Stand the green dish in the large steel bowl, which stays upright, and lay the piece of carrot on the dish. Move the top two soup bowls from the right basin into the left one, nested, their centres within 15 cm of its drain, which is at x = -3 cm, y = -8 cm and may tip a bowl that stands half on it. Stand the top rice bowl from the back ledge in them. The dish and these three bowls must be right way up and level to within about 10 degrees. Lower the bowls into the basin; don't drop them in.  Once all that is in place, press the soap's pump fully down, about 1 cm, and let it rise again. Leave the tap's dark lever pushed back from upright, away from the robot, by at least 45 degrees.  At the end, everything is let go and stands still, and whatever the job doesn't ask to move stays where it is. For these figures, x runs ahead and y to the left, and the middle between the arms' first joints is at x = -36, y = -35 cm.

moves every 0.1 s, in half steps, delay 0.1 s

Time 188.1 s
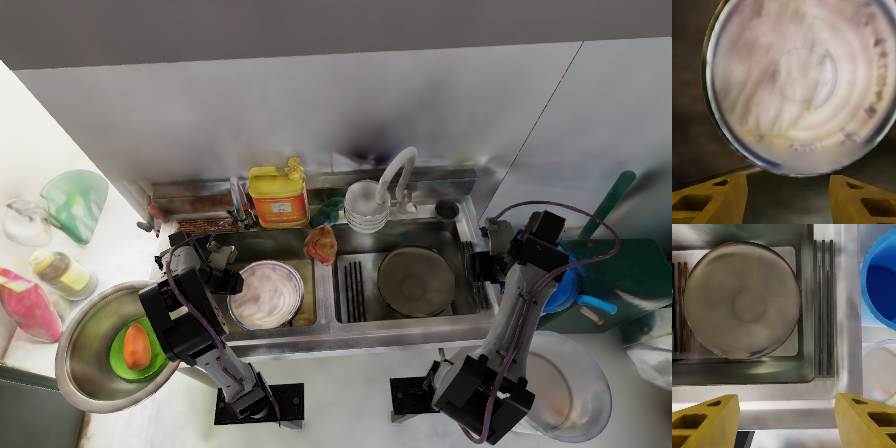C558 R581694340496591541600501507050 L427736345525595521597478488040

L604392508538478503500
L612400511534480502500
L614410510528478501500
L612416511524476501500
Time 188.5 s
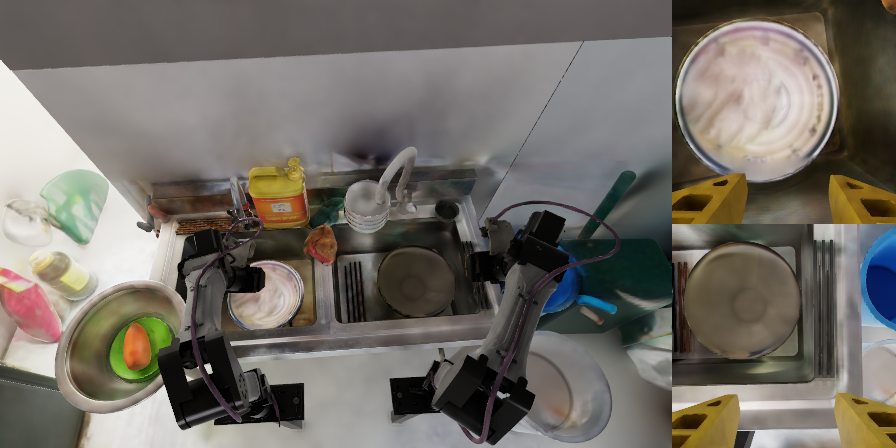C558 R581694340496591541600501507050 L447720345521590538598482490040

L609418515522474502500
L591430524518474501500
L572432538518476499500
L560430550520476500500
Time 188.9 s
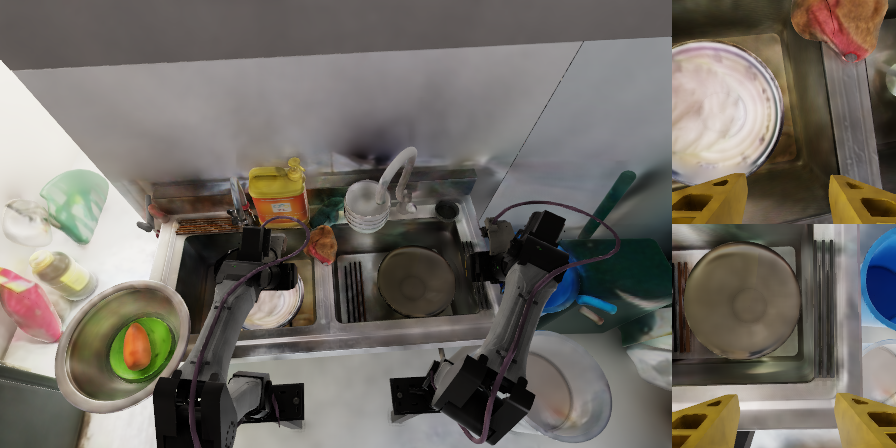C558 R581694340496591541600501507050 L466712345519588543598483492040

L536444544518480499500
L539452552515486499500
L543452561515488497500
L554446578515492497500
